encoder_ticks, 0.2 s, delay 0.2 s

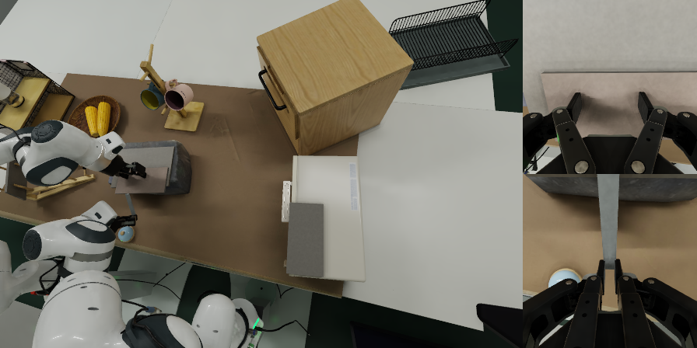R joints 88 -13 -29 -142 -32 138 72, 280 31 106, 33 6 -94, 20 -98 0, 14. L joints -58 -1 17 -120 0 120 -48, 431 57 137, 1 -1 -100, 19 -98 1, 71. Camera 255 -583 921, 30 20 -93, 20 -97 -15
3052,1896,1723,436,1688,3622,2868,14,1391,2040,2242,677,2046,3417,1498,71

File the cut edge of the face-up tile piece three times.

3061,2046,1762,524,1567,3690,3042,0,1389,2058,2241,686,2038,3417,1498,70
